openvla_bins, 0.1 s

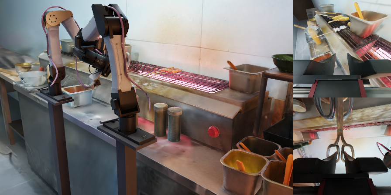R -120 -161 1322, 70 29 65, -56 -34 75, 25. L -276 -221 1667, -22 -24 95, 98 -6 21, 40. Camera 575, 0 -95 -32

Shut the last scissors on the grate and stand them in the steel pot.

129 130 129 127 127 127 0 128 128 128 128 128 128 120
